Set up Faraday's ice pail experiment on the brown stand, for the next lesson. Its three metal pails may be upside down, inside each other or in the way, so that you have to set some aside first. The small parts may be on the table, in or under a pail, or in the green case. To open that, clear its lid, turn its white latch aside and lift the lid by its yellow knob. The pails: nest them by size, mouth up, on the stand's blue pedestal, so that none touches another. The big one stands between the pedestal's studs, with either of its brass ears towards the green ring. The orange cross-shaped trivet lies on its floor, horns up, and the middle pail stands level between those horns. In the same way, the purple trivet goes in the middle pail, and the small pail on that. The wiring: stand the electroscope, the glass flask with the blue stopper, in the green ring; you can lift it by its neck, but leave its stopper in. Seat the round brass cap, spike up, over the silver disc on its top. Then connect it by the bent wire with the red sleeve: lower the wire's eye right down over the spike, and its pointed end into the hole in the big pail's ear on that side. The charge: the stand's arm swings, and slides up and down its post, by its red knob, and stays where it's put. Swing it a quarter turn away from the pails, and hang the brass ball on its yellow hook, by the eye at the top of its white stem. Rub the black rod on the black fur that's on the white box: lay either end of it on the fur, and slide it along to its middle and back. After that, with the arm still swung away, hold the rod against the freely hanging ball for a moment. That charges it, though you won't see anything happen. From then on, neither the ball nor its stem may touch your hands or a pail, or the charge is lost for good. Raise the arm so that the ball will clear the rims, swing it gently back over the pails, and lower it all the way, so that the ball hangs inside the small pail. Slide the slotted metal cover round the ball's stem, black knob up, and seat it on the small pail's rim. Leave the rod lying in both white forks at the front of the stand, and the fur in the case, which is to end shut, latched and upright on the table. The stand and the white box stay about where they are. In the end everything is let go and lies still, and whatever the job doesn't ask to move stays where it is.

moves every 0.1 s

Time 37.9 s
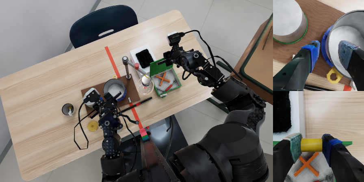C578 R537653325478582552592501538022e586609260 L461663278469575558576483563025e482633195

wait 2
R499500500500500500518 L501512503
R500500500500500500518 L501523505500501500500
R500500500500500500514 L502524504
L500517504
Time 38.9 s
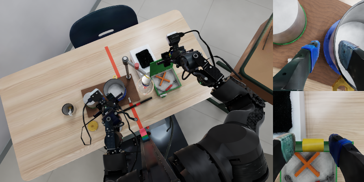C578 R536653325477582552592501538038e587608260 L461674279469576557577485562025e484633196

R504490490499496499500 L500498502500500500475
R509480479499492499500 L500498502500500500475
R507483485500494499500 L500498502501500500488
R504496488499490498481
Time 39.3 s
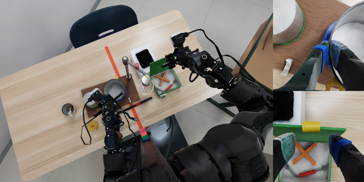C578 R539648320474583549589500546034e592603258 L461673280470576557577484562003e484633197

R503505485497485498481 Le493500500
R507510485497484497490 Le493500500
R506511487497483497500
R507518487497483497500 L499494501
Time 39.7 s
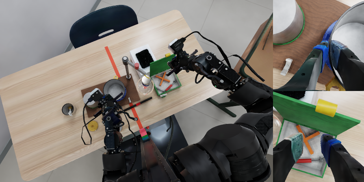C578 R540651314467586539576500565020e595600256 L461673280469576557577484562003e483633197

R508524487497484497500 L499488500
R509532485496484496500 L499490500
R508534486497485496500 L499494502
R505524491498491498500 L500497502
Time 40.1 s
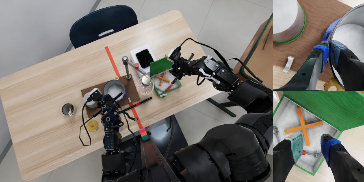C578 R543663309463589527558499582020e595600256 L461672279470577556576484563003e482633196

R504523491498492499500 L500497502
R504525492498490498500 L500497502
R504526491497491498500 L500497502
R502517495499494499500 L499497502
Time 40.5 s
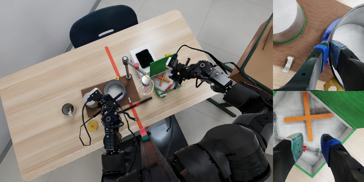C578 R545672305462590520547500588020e593604256 L461671279470577556577484562003e482633196

R501513498500496499500 L499498502
R500513498499497500500
R499512498499498500500
R500509499500498500500
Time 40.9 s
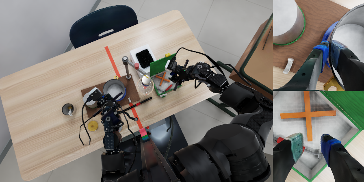C578 R545677305462591518543500590020e591606256 L461671280469576557577484562003e482633197

R499507499
R500508499500498500500
R499508499
R499507499499498500500
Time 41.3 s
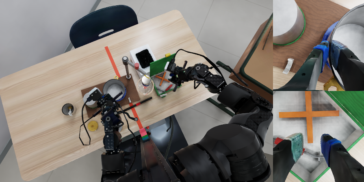C578 R545679304462591517541500591020e590607256 L461671280469576557577484562003e481633197

R500504499
R499502500
hold
hold
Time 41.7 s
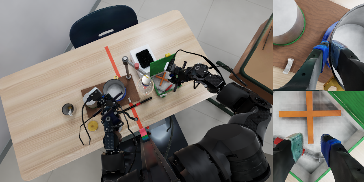C578 R545680304462591516540501592020e590608256 L461671280469576557577484562003e481633197

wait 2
L499500503500508500498
L497500506500516500498
L493500507499518500498
L490500507499517501498
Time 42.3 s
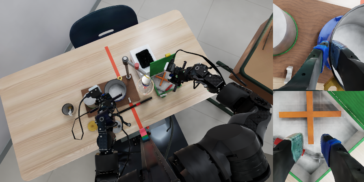C578 R545680304462591516540501592020e590608256 L462671282484577562588483544003e475632197

L491499508499517501498
L492499508499517501498
L492499509500517501498
L493499509500517500498
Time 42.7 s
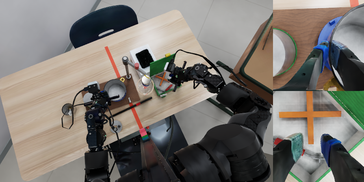C578 R545680304462591516540501592020e590608256 L461671285498577564596483523003e468631199

L494499509499517500498
L495498509499517501498
L496498510500518501498
L498499510500518500498
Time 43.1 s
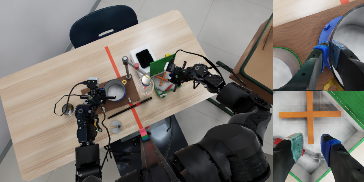C578 R545680304462591516540501592020e590608256 L460671289517578561598483494003e460629204

L498499510499517500498
L499497511500517500498
L499497508500510500498
L498497507500508501498
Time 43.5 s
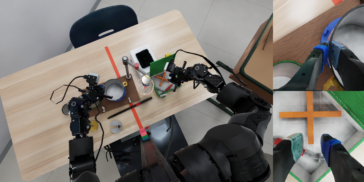C578 R545680304462591516540501592020e590608256 L460671292528578556596483476003e456626210

L502498506500513500498
L502498507500511499498
L501498508500511500498e486488515
L504498507500514500498e485485517
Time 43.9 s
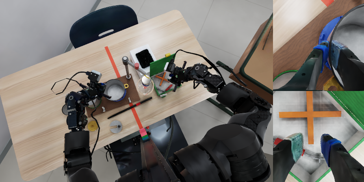C578 R545680304462591516540501592020e590608256 L463672294539578548589483457003e452623216

L500497506500512500498
L496496506501504500498
L499497503
hold
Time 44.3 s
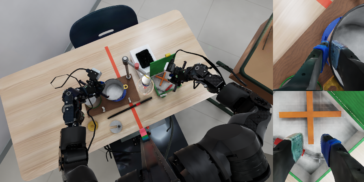C578 R545680304462591516540501592020e590608256 L462671295541578546586483452003e450620219

hold
L502499500
L502499500
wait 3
L501504500
L501507501
L500506502
L500505502e494494504
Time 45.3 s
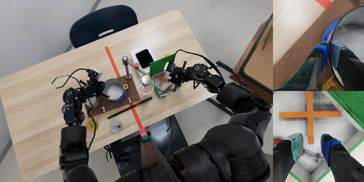C578 R545680304462591516540501592020e590608256 L463672296543578547585482451003e450620219

L501506501e493493504
L497504500
L495502500
L496501500
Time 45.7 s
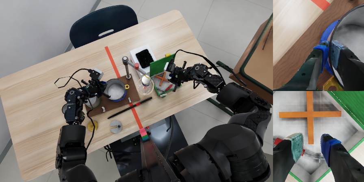C578 R545680304462591516540501592020e590608256 L463673296543577547585482451003e449619220

L497501500
L497501500
L497501500
L497501500
L498500500
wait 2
R504496498503500506500 L499500500499500501518
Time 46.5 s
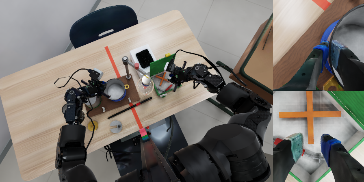C578 R544680304459590517540501592020e590608256 L463673296543578546585483451005e449619220

R507492496505500511500 L499500500499500501518
R511499494504500510500 L499500500500500501512
R506504496504500510500
R504505497502501505500 L500502498e494495500
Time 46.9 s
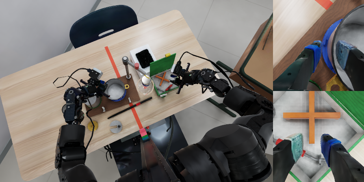C578 R547679303447582522539500592020e593606253 L462674296542578546586483451019e448618220

R503503498 L501502499e494495500
L497493499
L496485500
L498489500
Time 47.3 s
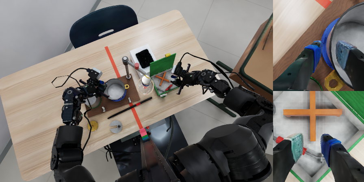C578 R547680302447582522539501592020e593605253 L462671296542579546585484451019e446617220

Re501495505 L498491500
Re501494506 L499491499
L499490499e488490498
R501499502 L498492499e488489498
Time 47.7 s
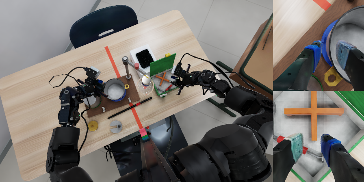C578 R547680302447582522539501592020e593605254 L461667296542578546586483451019e444615219

L497493498
L498493499
L500494498
L500495499
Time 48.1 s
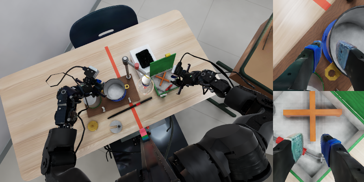C578 R547680302447582522539501592020e593604254 L460665295541579546585484451019e442614218

L500497499
Le495494500
Le495495500
hold
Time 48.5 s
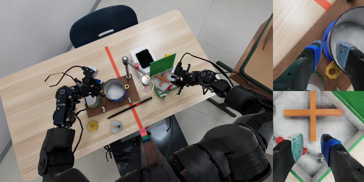C578 R547680302447582522539501592020e593604254 L459664295541579546586484451019e441613218

hold
L502501499
hold
hold
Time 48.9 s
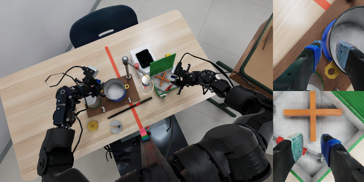C578 R547680302447582522539501592020e593605254 L460664295541579546586484451019e441612218

hold
R495511502
R490521503500498500500
R489523501
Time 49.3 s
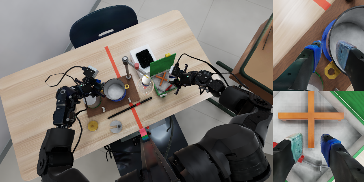C578 R545685303446581522538500592020e590608255 L460664295541579546586483451019e441612218

R494519502
R497513502
R498509501
R499505499
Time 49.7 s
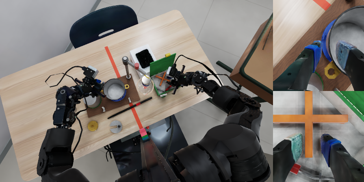C578 R544689304446581522539500592020e586612256 L460664295541579546586483451019e441612218

R499502499
R499501498499500500480
R499501499499500500480
R500501500500500500493
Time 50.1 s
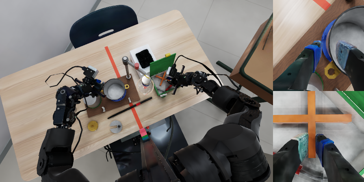C578 R543690304446581521538501592007e586612256 L460664295541579546586483451019e441612218

R499501500500500500493
R500501500500500500493
R500493500
R500486499
R499473500e517479502
R499465500e519473503
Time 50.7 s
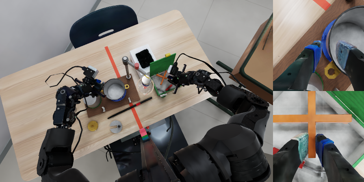C578 R544685304446581522539501592007e589609256 L460664295541579546586483451019e441612218

R499476499
R497491498
R499499498
hold
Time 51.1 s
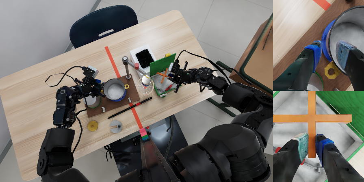C578 R543678305446581522538500592007e592604257 L460664295541579546586483451019e441612218

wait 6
R495484488496501507493 L504489494507504497500
R490469476492501514493 L508478488514508495500
R489462472491500516493 L507477481515510495500
R487461471491500517493 L505479478515510496500
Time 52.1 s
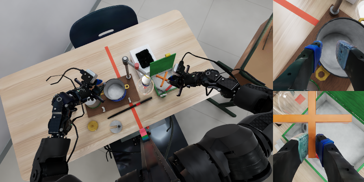C578 R541669297434574516539516591007e597597255 L464655293551567554579487441019e438611211

R487462470491500517493 L505479479515509496500
R488462470491500517493 L506479479514509496500e487484477
R486463472491500516493 L507478479514510496500e487482481
R484464472490500516493 L505478479515511498500
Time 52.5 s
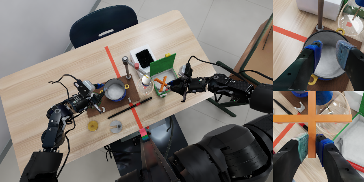C578 R535651285416554508533538586007e601583255 L468643285565546560568499427019e433606201

R480465473490501517493 L505476482516510496500
R478467475490501517493 L507479480514510496500
R473468477490500517493 L507479480514510497500
R470468480490501517493 L508476482516510496500
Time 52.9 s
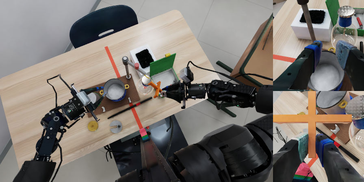C578 R525638276406534503523556579007e601579255 L472631278577526559558513419019e431601197

R467469482490501518493 L508477482515510496500
R464470482490501518493 L508478482515510496500e495488496
R463469484491501518493 L508477482515510496500e495487498
R463469485491501518493 L508477482515510497500
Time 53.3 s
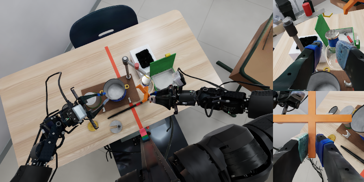C578 R511626268401510502509572569007e600587254 L476621271586507551547528416019e430598195

R463469486491501518493 L507473484517510496500
R463468485491501518493 L508475483516510496500
R463468485491501518493 L508475484516510496500
R463469485491501518493 L509475484516510496500
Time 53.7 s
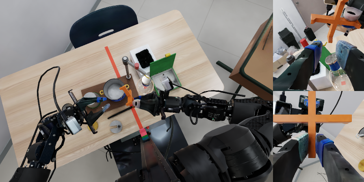C578 R496614263401485505491580559007e596602251 L479610264592489537538544419019e429597194

R478481491495500511493 L507481488513507497500e498494504
R493493497498500503493 L505488493508505498500e497494504
L503492495505504499500
Re500503496 L502492496505503499500
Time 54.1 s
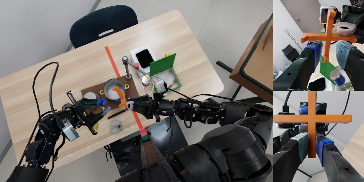C578 R492611261402480506487582556007e593608250 L481605261594482530535552422019e429595195

Re500503495 L503495496504503499500
L503495496504502500500
L503494496504502500500
L503495497503502500500
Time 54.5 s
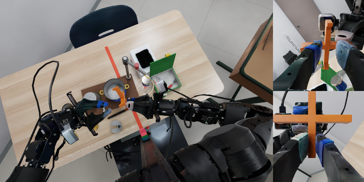C578 R492611261402480506487582556007e593608249 L482602259594479526533555424019e429595195

L501498499
hold
hold
hold
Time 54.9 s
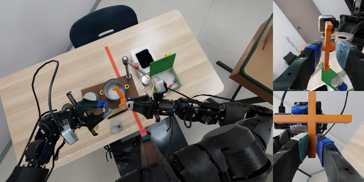C578 R492611261402480506487582556007e593608249 L482602259594479525533556424019e429595195

L508500503500501500500
L515499506
L517497506499502499500
L510497503
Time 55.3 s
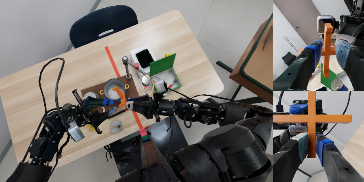C578 R492611261402480506487582556007e593608249 L486602260595480525532556423019e429597197

L508498503
L509498503
L510497502
L509498502
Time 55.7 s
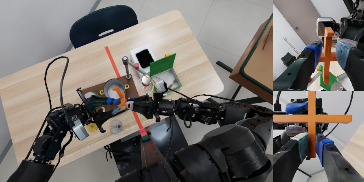C578 R492611261402480506487582556007e593608249 L489602261595480524531556423019e429597198

L506498503
L506498503
L507498503
L506498501
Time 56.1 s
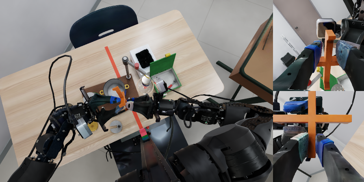C578 R492611261402480506487582556007e593608249 L491601262595480524531556423019e430598199

L504498501
L502499501
L501499501499500499480
L501499500499500499480
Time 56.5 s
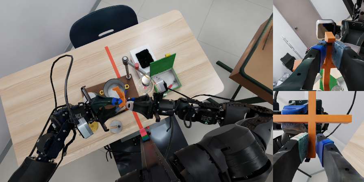C578 R492611261402480506487582556008e593608249 L492601262595480524531555423008e430598199

L501499500500500499492
L501499500500500499493
L501499500500500499493
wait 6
R500500499501499500515
R500500499501499500515
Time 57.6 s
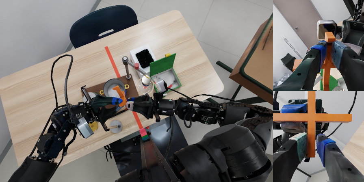C578 R492611261402480506486582556015e593608249 L492601262595479524532555423008e430599200

R500500500500500500511
L498502501
L498502501
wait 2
R515501502499501501500
R530502503499502502500
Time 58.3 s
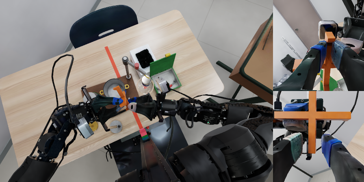C578 R496611261403478506485582556021e595606248 L493600262595478524532555423007e430599200

R535505504499503500500
R525504505496508504516 L497507505494495502493
R516504507493513507516 L495513510488490504493
R512504507491515509521 L494516511485487504493
